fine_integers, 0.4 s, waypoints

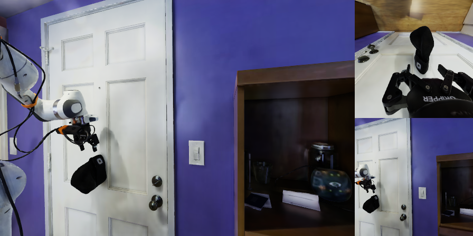R 424 267 97, 28 8 -96, -26 96 1, 88. Camera -65 -654 293, 84 55 -1, 55 -84 -1
42405,26728,9713,-3781,28255,644,8780

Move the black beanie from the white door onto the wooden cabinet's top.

43479,29110,9079,-3881,28069,645,8780
